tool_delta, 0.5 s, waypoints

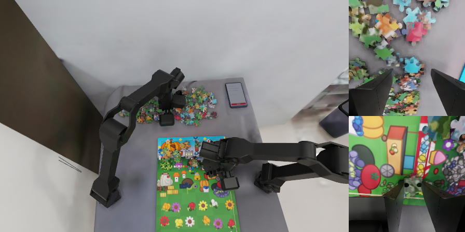R 180 832 179, 2 100 -1, -13 1 99, 23. L -54 804 424, -3 100 -3, 9 -2 -100, 55. Camera 847, -2 89 46, 100 2 0

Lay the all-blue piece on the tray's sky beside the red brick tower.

R501500491499501501513 L497500526499501498501
